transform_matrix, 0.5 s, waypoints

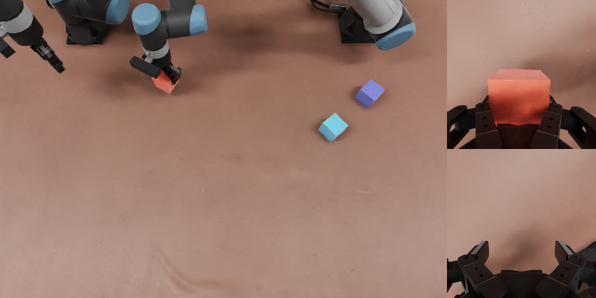R 331 -469 279, 0 0 -100, -69 -72 0, 85. L 260 -189 75, 0 0 -100, -49 -87 0, 51. Camera 869 25 1047, -33 -2 -94, 0 100 -2
right matrix: 0.723 -0.690 0.002 0.331 -0.690 -0.723 0.001 -0.469 0.000 -0.002 -1.000 0.279; gripper: 0.085
left matrix: 0.870 -0.493 0.004 0.260 -0.493 -0.870 0.002 -0.189 0.002 -0.003 -1.000 0.075; gripper: 0.051

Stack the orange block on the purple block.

right matrix: 0.723 -0.690 0.002 0.330 -0.690 -0.723 0.002 -0.469 0.000 -0.002 -1.000 0.279
left matrix: 0.841 -0.541 0.002 0.352 -0.541 -0.841 0.000 -0.063 0.002 -0.001 -1.000 0.122; gripper: 0.011
